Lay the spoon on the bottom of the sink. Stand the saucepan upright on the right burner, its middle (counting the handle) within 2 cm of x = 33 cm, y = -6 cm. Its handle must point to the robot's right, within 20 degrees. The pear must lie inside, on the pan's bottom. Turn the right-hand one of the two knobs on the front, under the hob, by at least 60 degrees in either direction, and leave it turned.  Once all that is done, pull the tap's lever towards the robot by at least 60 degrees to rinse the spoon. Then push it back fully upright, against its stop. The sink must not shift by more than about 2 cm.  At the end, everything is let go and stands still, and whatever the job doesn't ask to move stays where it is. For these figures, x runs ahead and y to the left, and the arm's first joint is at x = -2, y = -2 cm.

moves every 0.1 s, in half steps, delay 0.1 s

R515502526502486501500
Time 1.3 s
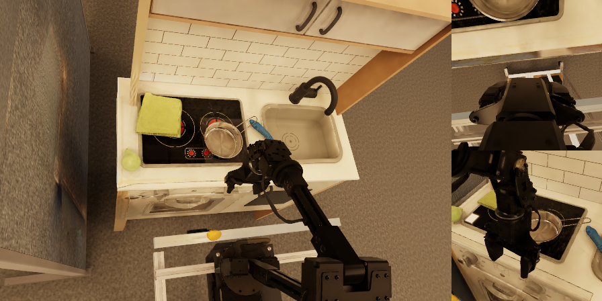C560 R563659300504599485400503497056

R530502553506474502500
R530502550506480502500
R531504548503478502495
R536504559505470504495
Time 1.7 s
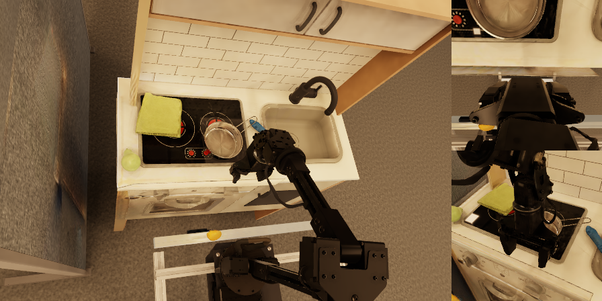C560 R566659308504599489402502481055

R529504544503482502500
R530504543503482502500
R535504556505470504500
R531504546506480502500
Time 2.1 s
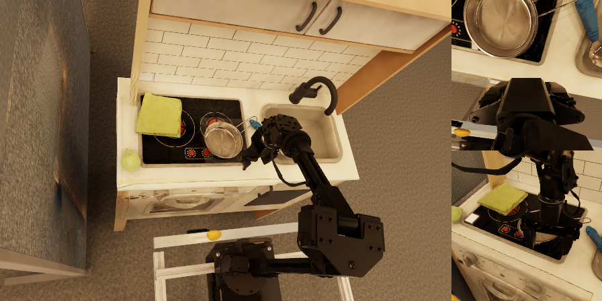C560 R571660318504600493408501462052

R529506544503482502495
R532502557505472504495
R528502543505482504500
R528504536502484504500
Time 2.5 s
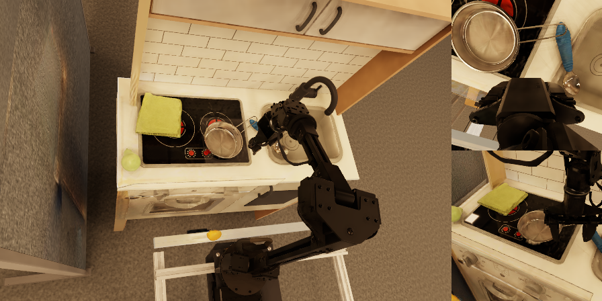C560 R577660329504600497416502445048

R529504544502476504500
R528504543501480506500
R520504520499492504500
R516502515500494503494
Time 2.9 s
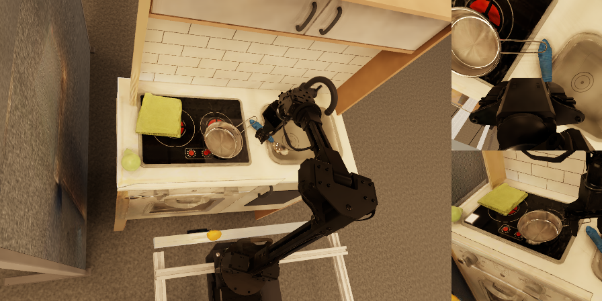C560 R580661336503600500425502434048

R516502519500488503494
R517502520500490503500
R515502516500492503500
R512500511500494503500
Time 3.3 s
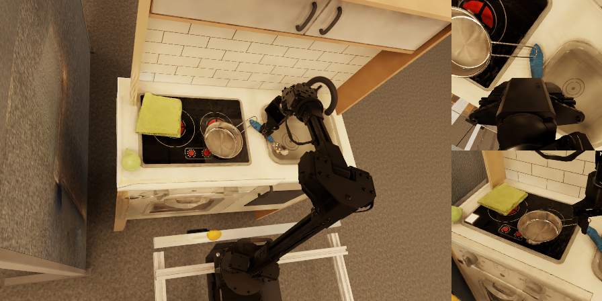C560 R583661340503600501430502429043

R512500511500496503500
R512500511500494503500
R513500510500494503500
R512502507
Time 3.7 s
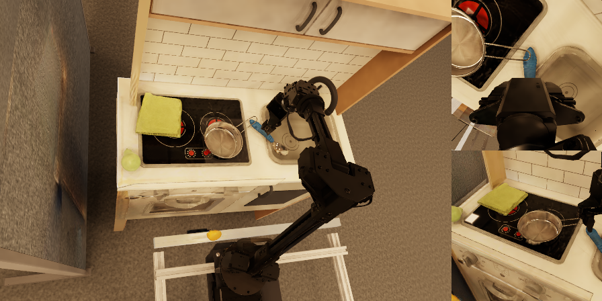C560 R584661343502600502434503425043

R509500504
R508500499
R507500498
R504500498
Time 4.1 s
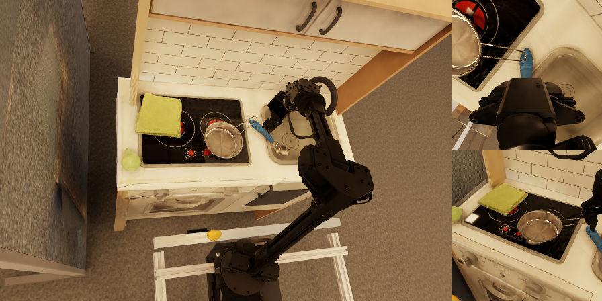C560 R584661344502600502434503425043

R504498498
R507498498
R504500498
hold
hold
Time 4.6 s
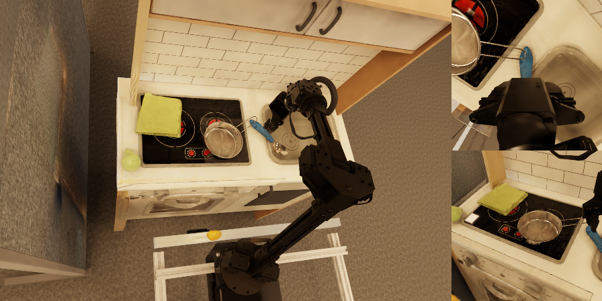C560 R585661344501600502434502425043

hold
R500524497
R498550496
R498558493
R499556492
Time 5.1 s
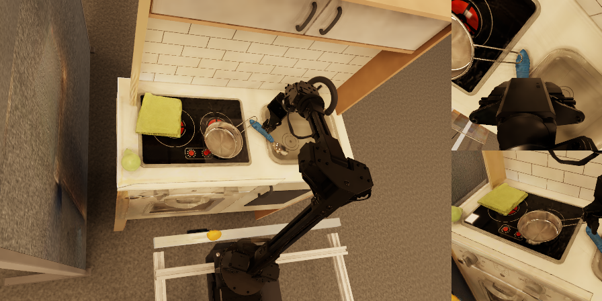C560 R585667345501600503434503425043

R499542492
R499528492
R499516494497500500460
R499508494497500500460
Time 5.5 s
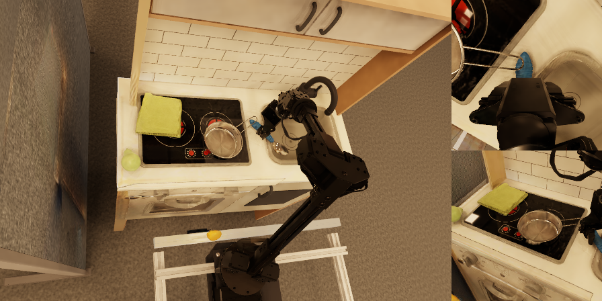C560 R585673345501600502434502425029

R499504494500500500471
R500502497500500500480
R499504494500500500480
R501504496500500500480
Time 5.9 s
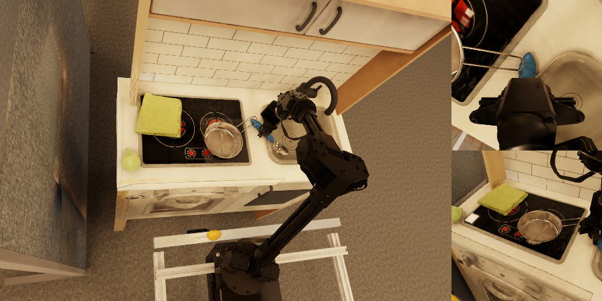C560 R585673345501600502434502425021

R506494499
R510486503
R531486508
R540488513
R539492514
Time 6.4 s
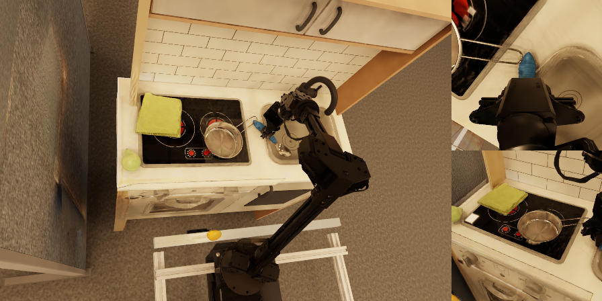C560 R588672344501600501435501424021

R530468513
R528446513
R520456513
R511480508505500496490
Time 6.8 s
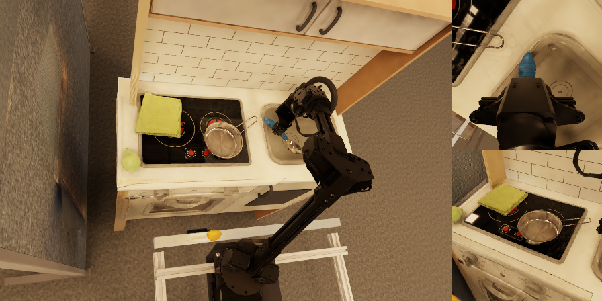C560 R594667346500600499434499425021

R502488504
R501488506
R502490504
R502490504
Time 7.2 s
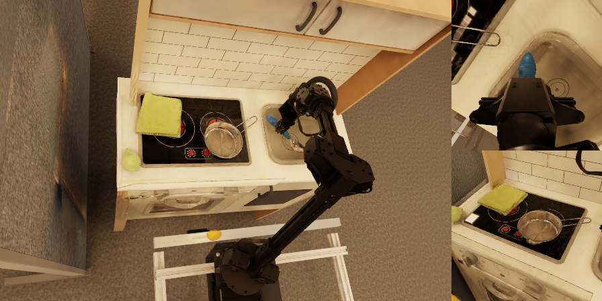C560 R594667346500600499434499425021

R500492503
R499494504
hold
hold
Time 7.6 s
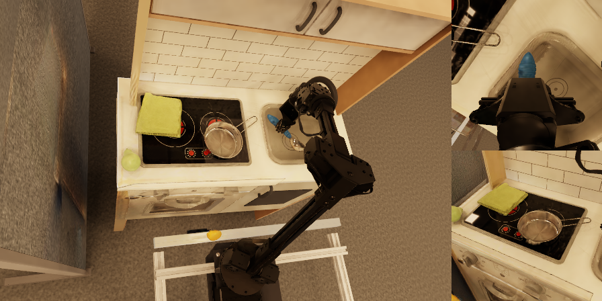C560 R594666346500600500434500425021

hold
R519504504499484502490
R538508509499470502490
R553510510497470500490
R556516505496472502490
R550536507499474502490
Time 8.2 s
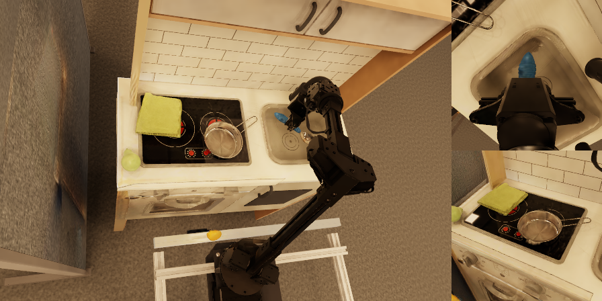C560 R602665350501600503455503411021

R545554506500478500490
R526568499497488500490
R509568494
R502562491
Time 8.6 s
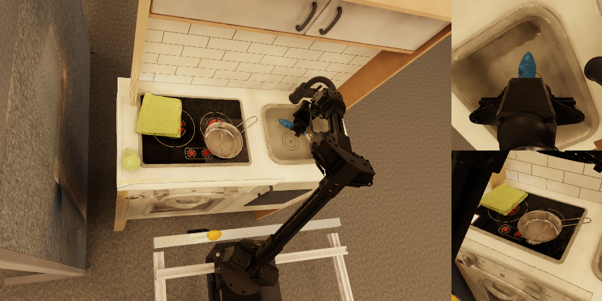C560 R608673351501600503464503407021

R500542490496502502490
R500536490493500502490
R500538490
R499538492
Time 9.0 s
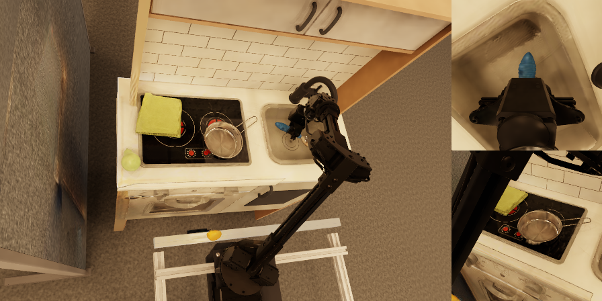C560 R608679351501600503465503407021

R499534492
R499528492
R500524493
R499524492
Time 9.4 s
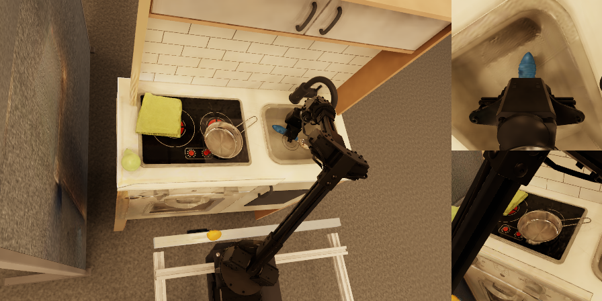C560 R608683352501600503465503406021

R499526492
R502526491
R502522491
R500518490497502500515
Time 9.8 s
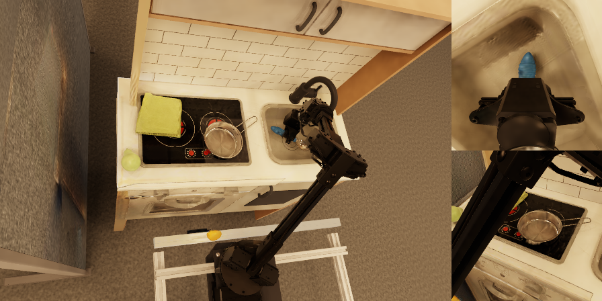C560 R608686352501600502465502406021

R499512492499502502515
R499512492499502502512
R498512489
R500510490
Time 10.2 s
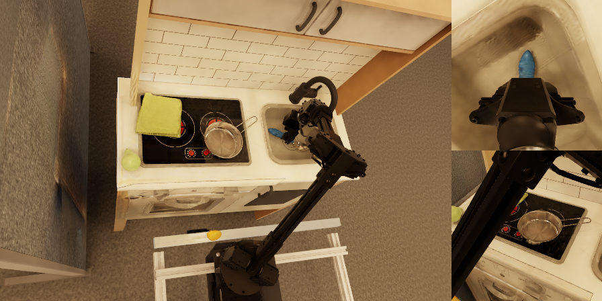C560 R608686352501600503465503406034

R500508493
R501506496
R498506496
hold
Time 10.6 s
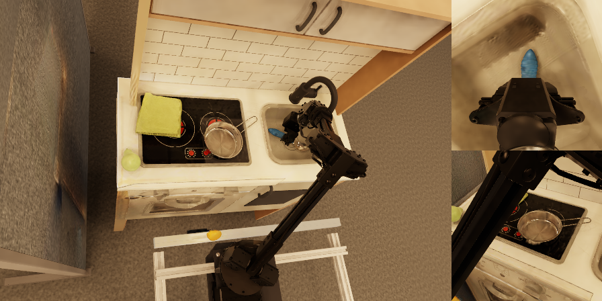C560 R609687351501600502464503407034

hold
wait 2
R500456503
R502410504
R497388508
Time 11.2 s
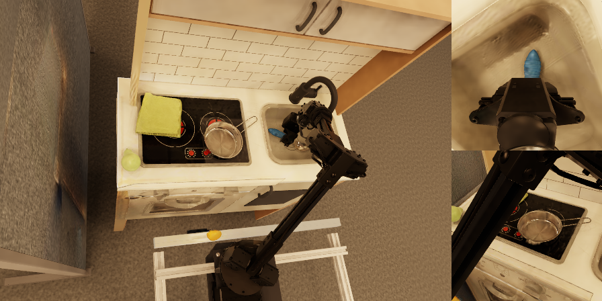C560 R608685349499600499464499407034

R490382510507502498500
R460400497505508496500
R431414486504514498500
R417442480503514500500
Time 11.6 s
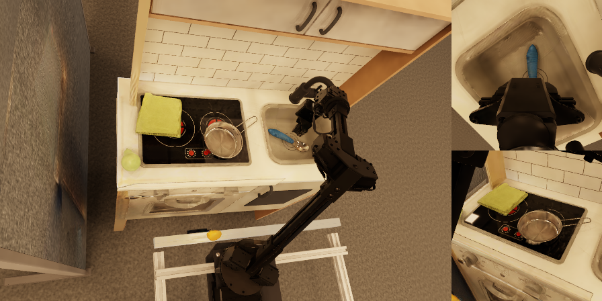C560 R604664347500600501456501410034

R414474478501514498500
R420484477502514497500
R422486477504514498500
R422486477504514498500
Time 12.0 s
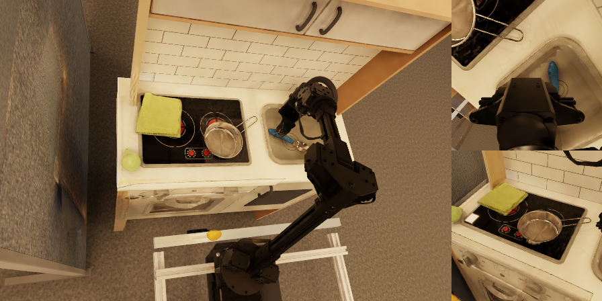C560 R590662342500600500446500416034

R424490475503514500500
R448490486503506500500
R446490485503506500500
R436492479503516500500
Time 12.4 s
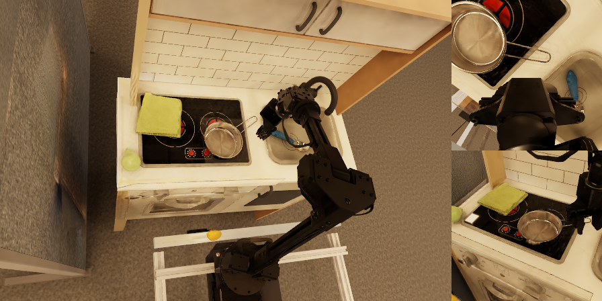C560 R578662337500600500435500424034

R424492475503514500500
R445490486503506500500
R448490486503506500500
R437492478503514500500
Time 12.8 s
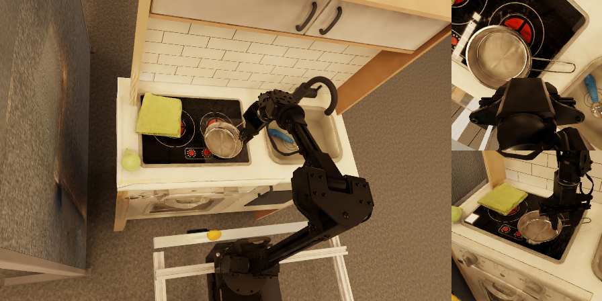C560 R567661333500600500427500432034

R426492475503512500500
R446492485
R455492486503504500500
R458492486503508500500
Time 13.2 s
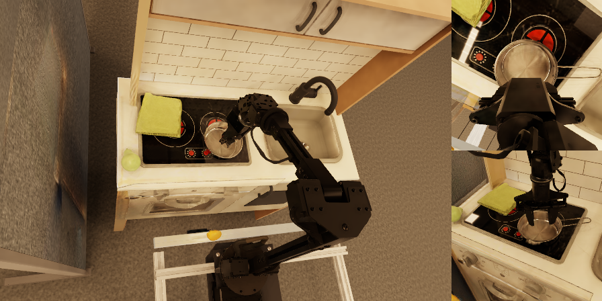C560 R557661329501600500422500437034

R458492489504504501500
R466492489504504501500
R472494491
R475494494502502501500
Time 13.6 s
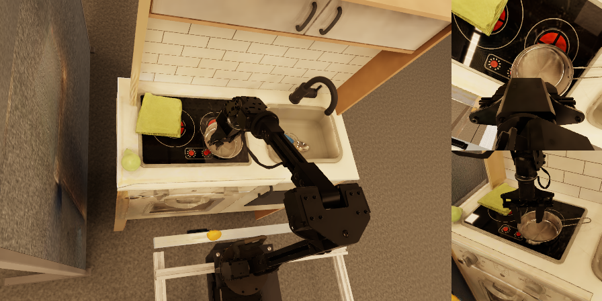C560 R551661327501600500418501442034

R478494496
R481494496503502500500
R482494494
R479492494502500501500
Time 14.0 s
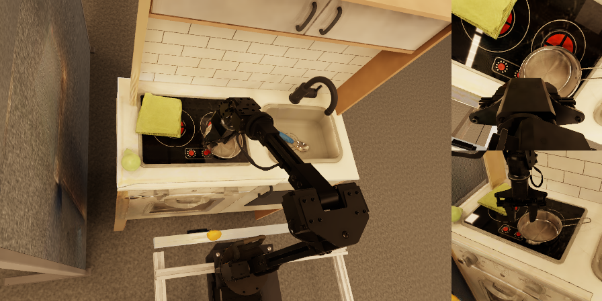C560 R548661326501600500417501445034

R482492497
R490494497
R493492500
R493492500
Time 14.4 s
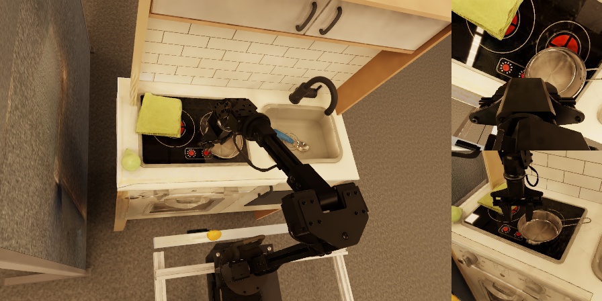C560 R547661325501600500417501444034

R493494500
R493494500
R496494499
hold
hold
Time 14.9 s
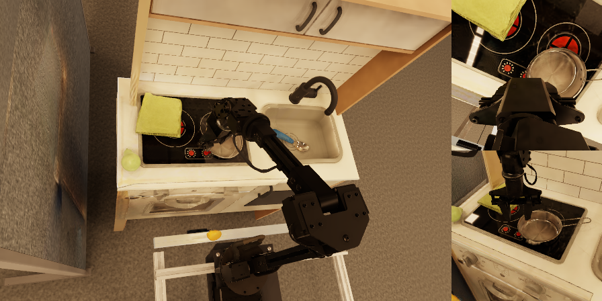C560 R546660325500600501417501444034

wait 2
R502524497498502499500
R508546496
R506552495
R505550494494500498500
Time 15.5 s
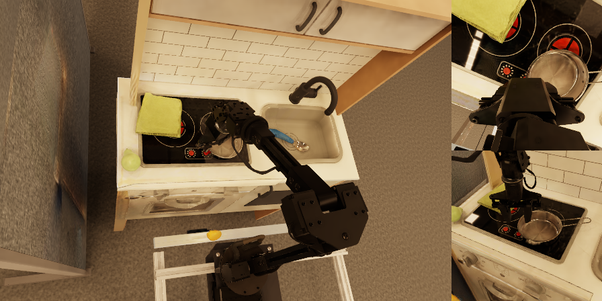C560 R546665325500600503417502445034

R505538496
R505528496
R504514498498502499466
R504510498497502500466
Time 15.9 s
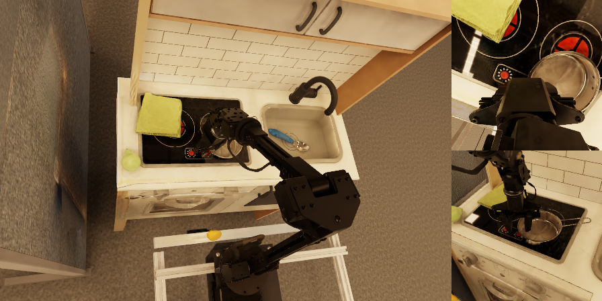C560 R546670325500600502417502445027

R504506498497502500479
R506506499498500499494
R504506498498500499494
R502506497497500500494
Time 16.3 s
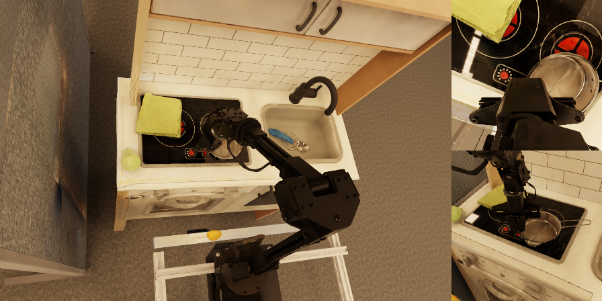C560 R546670325501600502417502444007

R502492501
R501476506500500500494
R498458506
R498446503
R498460509506500502494
R498476513509500502494
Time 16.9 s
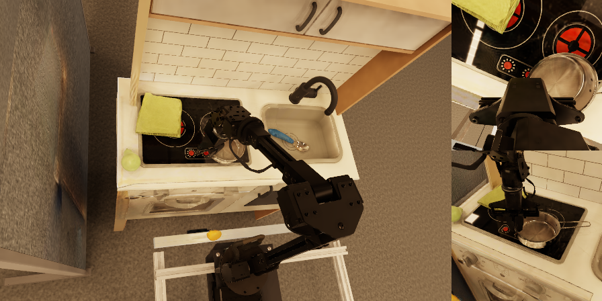C560 R546665323502600498417500444007

R498488509
R498488509
R498488509
R498488509
R500492507
R499494504
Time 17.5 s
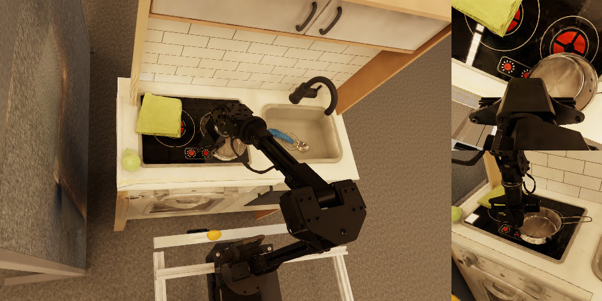C560 R546664324501600500417501444007

R498496503
hold
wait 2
R496502522500516500494
R493506542498534499494
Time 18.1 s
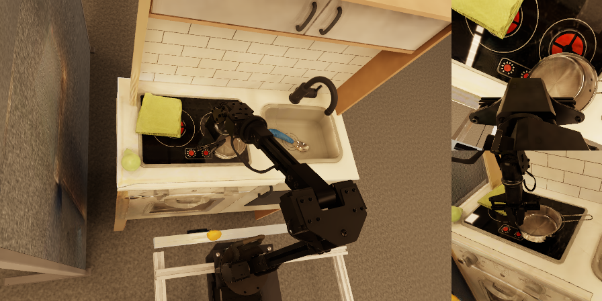C560 R546662326501600502414501448007

R491506556498538499494
R492514551493536500494
R492512554497536500494
R494512551498534499494
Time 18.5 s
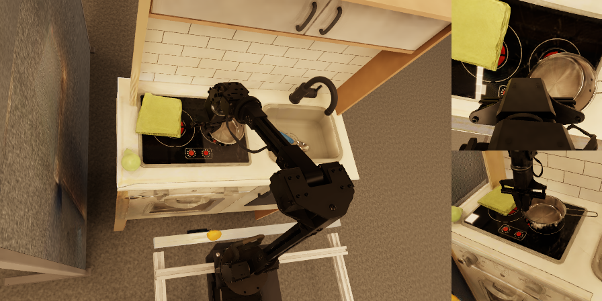C560 R543662336500600502405501470007

R497510530496522499494
R500522520497514500494
R501530516498512499494
R501530516498510499494
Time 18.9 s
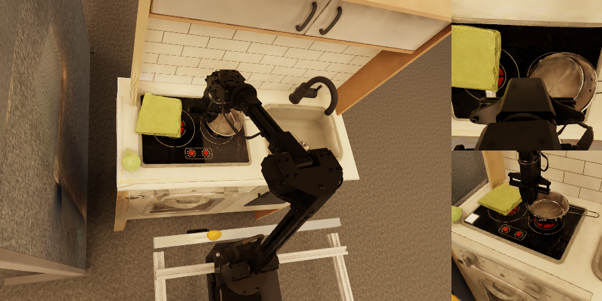C560 R542664342501600500401501485007

R499528514500508500494
R502524511500508500494
R504522505
R503520500
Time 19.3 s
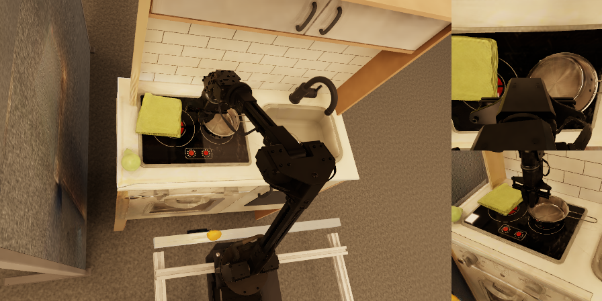C560 R541667344501600501401501489007

R504522498
R504524495496502499494
R505522494
R504516495496502499518
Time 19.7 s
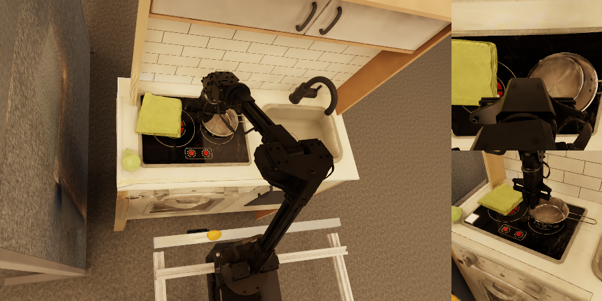C560 R541669344500600501401501489007

R504514495497502500518
R505514494496500499514
R506512495
R505512496
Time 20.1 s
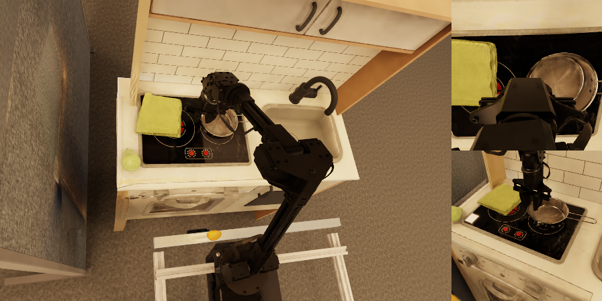C560 R541670344501600501401501489023

R504510495
R501506498
hold
hold
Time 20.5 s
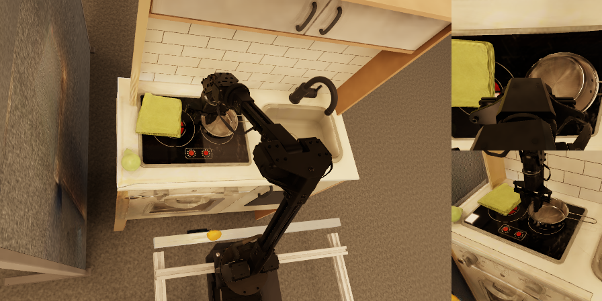C560 R542671344501600500401501490023

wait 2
R493458500502496501500
R487416498503490502500
R472432481503478502505
R456462472504466505505
R452486461499460504507
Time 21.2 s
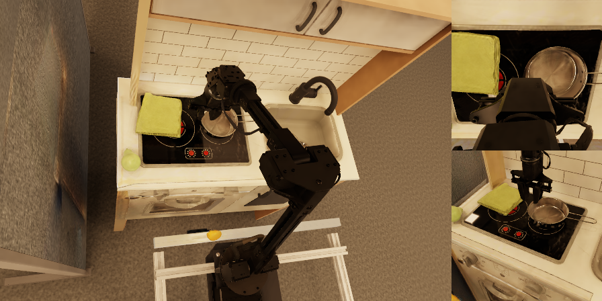C560 R541662343500600501402500483025

R448494459499460504500
R451494458501462506506
R454494458500462507500
R453494460498462506506
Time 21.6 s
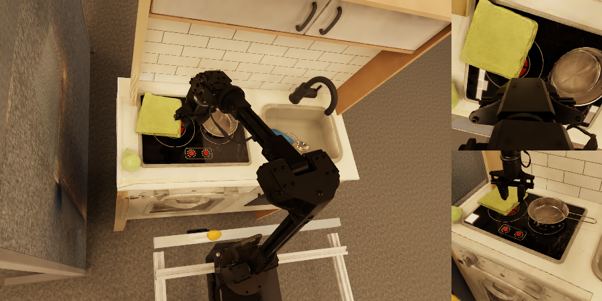C560 R531661335497600498411497455033

R454494461499462504505
R453494460501460506507
R454494458500460507505
R454494458498462506506
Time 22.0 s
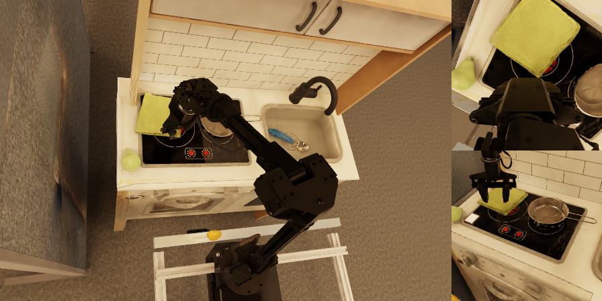C560 R525661329495600496424494436040

R454494458499462504500
R454496458499460504506
R454494455498460506505
R460496457498464506507
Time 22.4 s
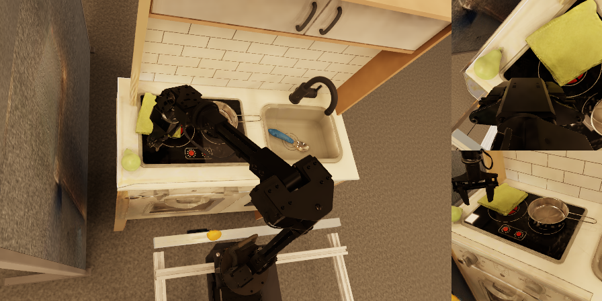C560 R516661322493600493445491417048

R466496462499470504505
R471496468499476502500
R481496478499484502500
R484496481499486502500
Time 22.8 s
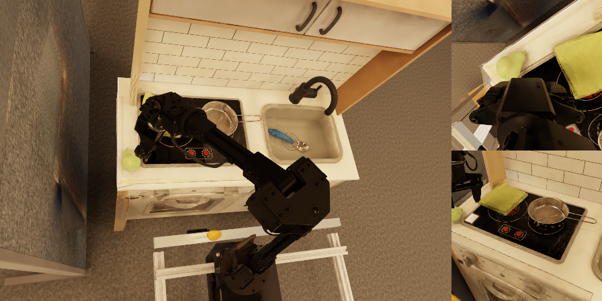C560 R511661317493599492458490410052

R483496482499486502500
R482496481499484502500
R482496484500486503500
R484496485499488502500
